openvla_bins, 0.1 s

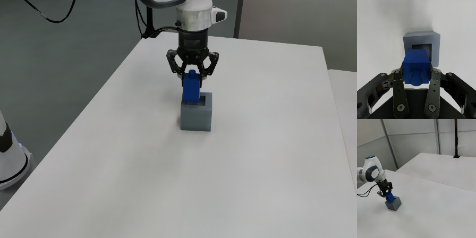R 38 -102 911, 0 79 61, 99 9 -12, 45. Camera 617, 0 -79 -61

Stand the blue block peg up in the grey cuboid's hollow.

130 128 129 128 126 126 15
